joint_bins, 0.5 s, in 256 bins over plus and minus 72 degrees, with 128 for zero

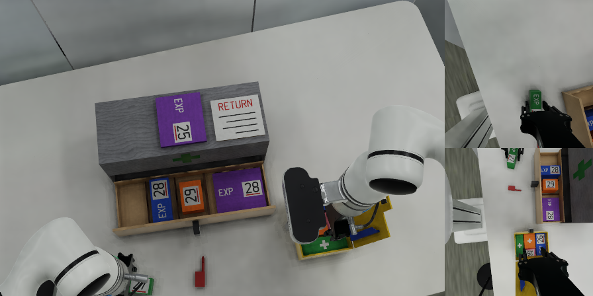R joints 52 82 -138 -96 69 80 -22, 287 -173 87, 0 2 -100, 100 -6 0, 46. L joints -38 -92 137 93 -53 -80 228, 260 184 23, 0 0 -100, 95 -32 0, 42. Camera 164 37 900, 33 -7 -94, -22 -98 0

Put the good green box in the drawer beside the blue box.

128 128 128 128 128 128 128 186 128 128 128 128 128 128 128 92
